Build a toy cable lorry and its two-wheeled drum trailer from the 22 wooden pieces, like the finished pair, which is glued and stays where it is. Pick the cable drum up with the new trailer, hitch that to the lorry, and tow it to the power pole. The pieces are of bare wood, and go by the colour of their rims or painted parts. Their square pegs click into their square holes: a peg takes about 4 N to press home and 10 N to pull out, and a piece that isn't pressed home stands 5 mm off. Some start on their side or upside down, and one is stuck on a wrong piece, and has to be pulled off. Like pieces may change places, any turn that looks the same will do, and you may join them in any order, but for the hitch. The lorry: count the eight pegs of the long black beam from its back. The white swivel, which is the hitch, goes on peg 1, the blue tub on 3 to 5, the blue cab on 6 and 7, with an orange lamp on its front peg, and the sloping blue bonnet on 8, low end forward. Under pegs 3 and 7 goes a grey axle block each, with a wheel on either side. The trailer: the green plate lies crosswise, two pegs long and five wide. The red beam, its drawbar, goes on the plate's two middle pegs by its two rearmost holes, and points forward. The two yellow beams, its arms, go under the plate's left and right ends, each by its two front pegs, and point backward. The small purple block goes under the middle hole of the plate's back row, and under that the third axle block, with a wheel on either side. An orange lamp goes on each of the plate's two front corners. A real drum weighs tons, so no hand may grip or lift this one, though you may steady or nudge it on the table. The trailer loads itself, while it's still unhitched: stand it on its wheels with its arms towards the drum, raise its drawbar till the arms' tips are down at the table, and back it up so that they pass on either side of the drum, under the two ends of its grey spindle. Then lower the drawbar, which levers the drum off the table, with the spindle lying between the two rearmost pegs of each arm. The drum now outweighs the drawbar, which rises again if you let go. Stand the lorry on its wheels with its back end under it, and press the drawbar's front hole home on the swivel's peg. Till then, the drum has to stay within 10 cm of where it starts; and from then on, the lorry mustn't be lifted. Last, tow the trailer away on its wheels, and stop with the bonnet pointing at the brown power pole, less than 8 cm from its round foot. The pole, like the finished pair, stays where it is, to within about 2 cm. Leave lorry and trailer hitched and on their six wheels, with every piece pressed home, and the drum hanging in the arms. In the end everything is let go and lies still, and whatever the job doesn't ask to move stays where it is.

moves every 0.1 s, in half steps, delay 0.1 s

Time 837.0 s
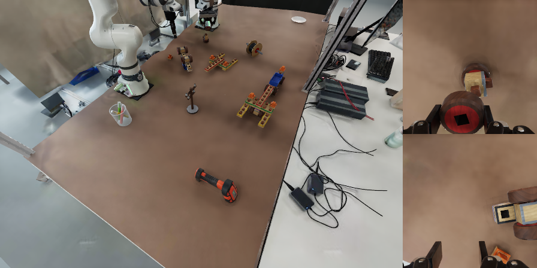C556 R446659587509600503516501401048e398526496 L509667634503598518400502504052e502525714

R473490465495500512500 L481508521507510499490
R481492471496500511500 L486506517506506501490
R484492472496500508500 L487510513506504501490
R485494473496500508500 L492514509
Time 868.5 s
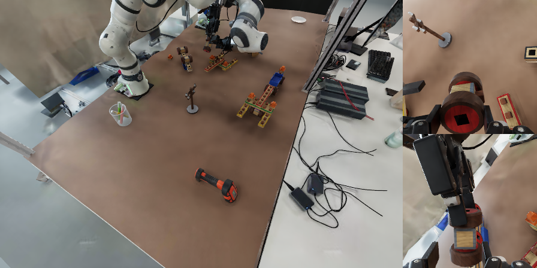C556 R514634508439538570571565527054e453554469 L510635519485576437457552573052e530536660

R504504499
R504502499
R504502499
R504502499
R504502499
R504502499
R504502499
R504502499
R504502499
R504500499
hold
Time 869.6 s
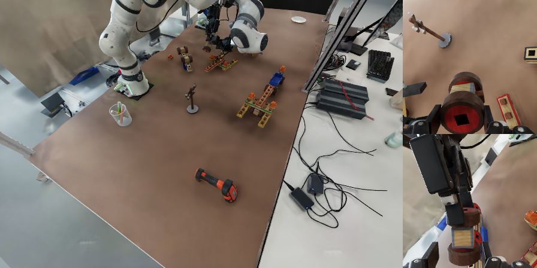C556 R514634508439538570571565527054e454555469 L509635519485576437457552573052e530536660

hold
hold
hold
hold
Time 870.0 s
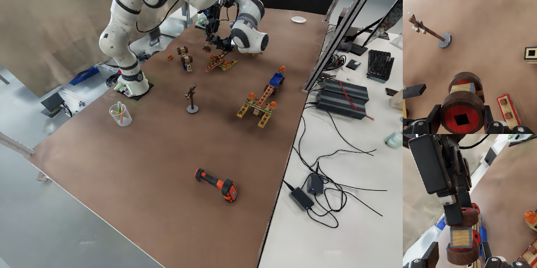C556 R515634508439538570572564527054e454555469 L509635519485576437457552573052e530536660

hold
R489502509
R481506518
R472512529501498502500
R464516535
R469514528
R471514527
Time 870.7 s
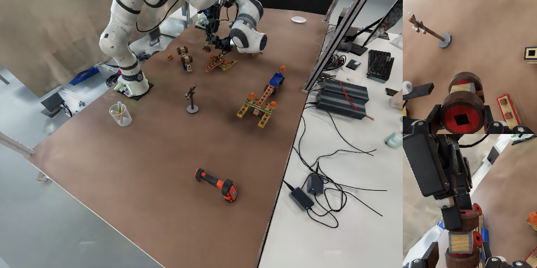C556 R512636512437537569570566528054e454555471 L509635519485576437457552573052e530536660

R471510524
R471506522
R471502519
R471500519
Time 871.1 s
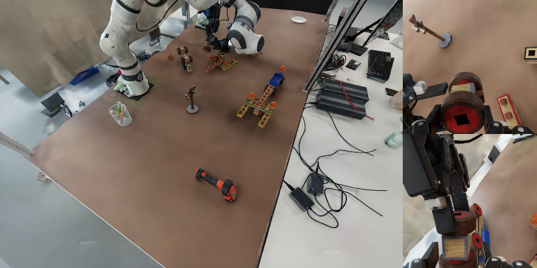C556 R510638514437536569569566529054e454554472 L509635519485576437457552573052e530536660

R473500517
R473502520
R474500519
R477500516
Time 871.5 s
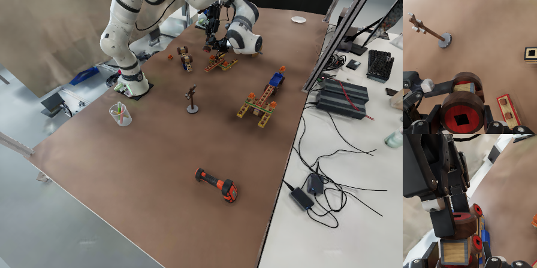C556 R508639516437536569569566528054e453553473 L509635519485576437457552573052e530536660

R477498514
R481498511
R482496510
R484496508
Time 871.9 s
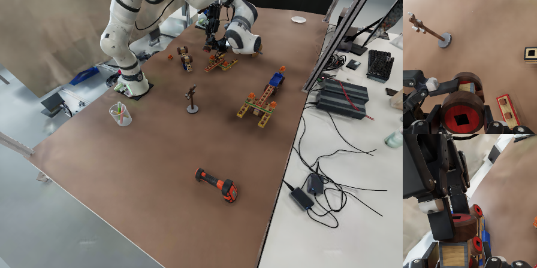C556 R508640517437536569569566528054e452552473 L509635520485576437457552573052e530536660

R484496508
R484496508
R484496506
R484496503
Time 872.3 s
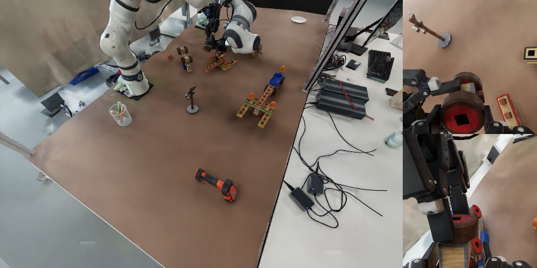C556 R507640518438537569571565528054e451551473 L509635520485576437457552573052e530536660

R489498499
R495502497
R499504496
R502504496
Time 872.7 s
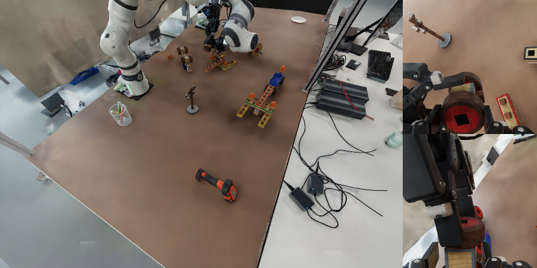C556 R505639518439538569571564528054e449549473 L509635520485576437457552573052e530536660

R505502496
R506502498
R504502499
R504502499
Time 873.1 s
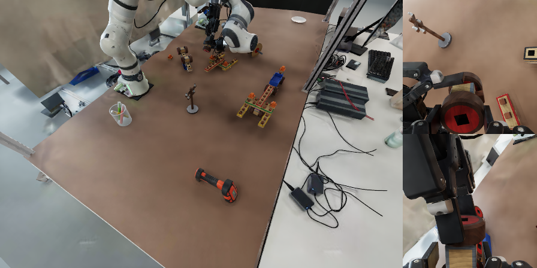C556 R505639518439537570571565528054e449549473 L509635520485576437457552573052e530536660

R504502499
R504502499
R504502499
R504502499
R504502499
R503502497
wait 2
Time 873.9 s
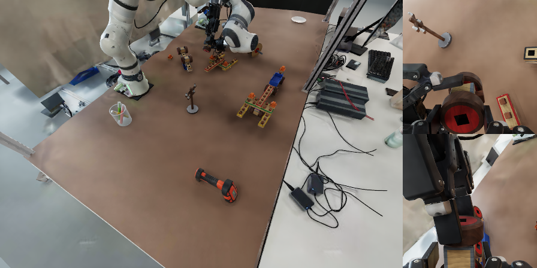C556 R506639518439538570571564528054e450549473 L509635520485576437457552573052e530536660

hold
R496498498
R496498498
R497496500
R497496500500500503460
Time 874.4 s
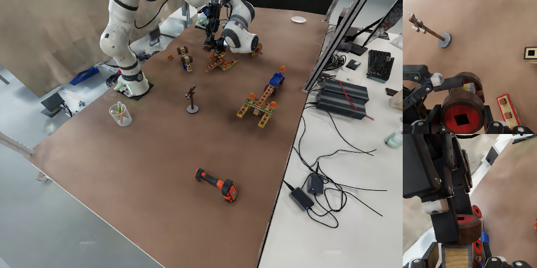C556 R506640518439538570571564528054e450550473 L509635520485576437457552573052e530536660

R497496500500500503460
R497496500500500503460
R497498500498500501460
R500498500500500500468
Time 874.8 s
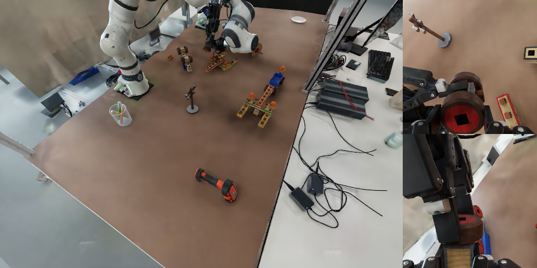C556 R506639518439537569571565528032e450550473 L509635520485576437457552573052e530536660

R500498500500500500468
R500498500500500500468
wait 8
R497500500
L501500502
L501500502500500500516
L501500502500500500516
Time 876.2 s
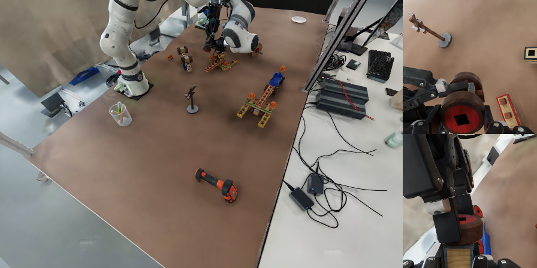C556 R506639518438537569571564528032e450550473 L510635520485576437456552573052e530536660

L501500502500500500516
L501500502500500500510
hold
hold
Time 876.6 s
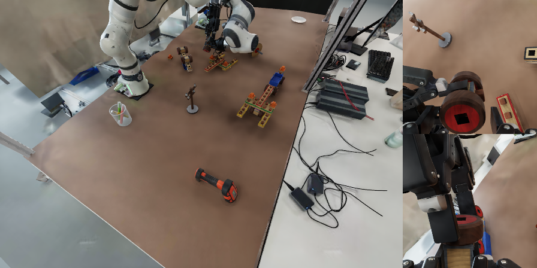C556 R505639518438537569571565528032e450550473 L510635520485576437456552573068e530536660

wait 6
R498506494 L502486514
R497512490 L505474522
R497512490 L506474523
R499514490 L509472526
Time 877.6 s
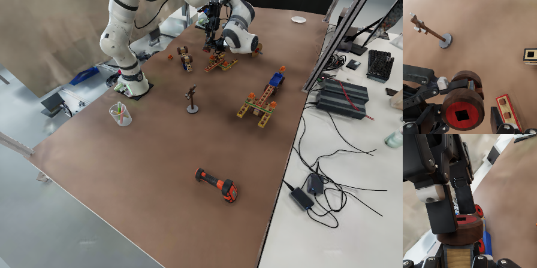C556 R505640517438537569571565528032e450550472 L510633521484575436455552573068e531535662

R501514492 L506476526
R501516492 L505480525
R501516494 L505484522
R501518494 L505486522
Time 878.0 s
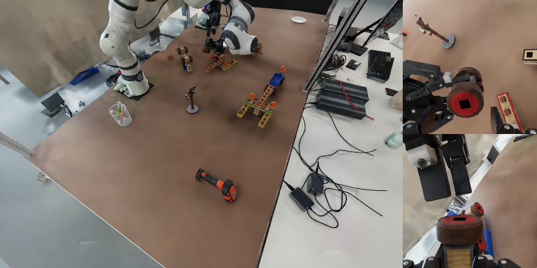C556 R505640515438537569570566527032e450550472 L511629524485575435455553572068e530532666

R503518495 L505488519
R503520495 L505488519
R503518495 L504490517505502496500
R505518496 L503494513506502498500
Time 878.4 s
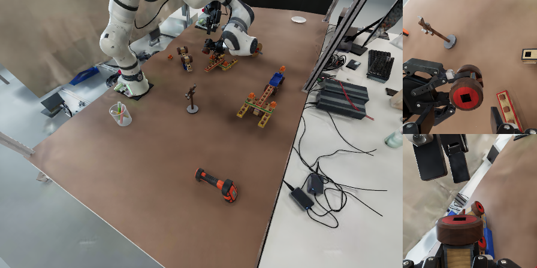C556 R504641515438537569570566527032e450550472 L511627526485574435455554571068e530531669

R505516496 L501496510506502498500
R506514498 L499500506
R504514499 L499500506
R504514499
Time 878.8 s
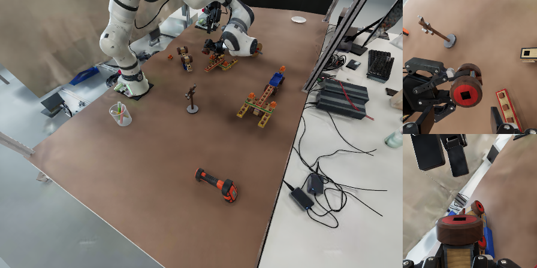C556 R504641515438537569570566527032e450550471 L511626527485575435455554572068e529530670

R504514499
R504512499
R504506499
R504502499 L500498497
